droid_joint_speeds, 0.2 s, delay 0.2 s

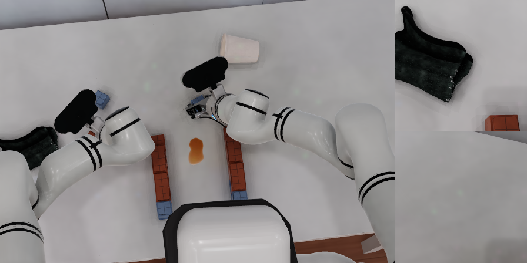R joints 63 113 -149 -43 -132 -35 223, 485 -31 19, 46 20 -87, 40 -92 0, 37. L joints -56 -106 141 64 144 77 -289, 406 209 39, 29 29 -91, 71 -71 0, 36. Camera -11 40 1162, 35 -5 -94, -13 -99 0

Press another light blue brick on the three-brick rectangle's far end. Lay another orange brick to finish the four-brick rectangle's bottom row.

[0.00, -0.10, 0.00, -0.19, -0.03, -0.10, 0.09, 0.69, -0.02, 0.07, -0.03, 0.14, -0.04, 0.11, -0.01, 0.70]
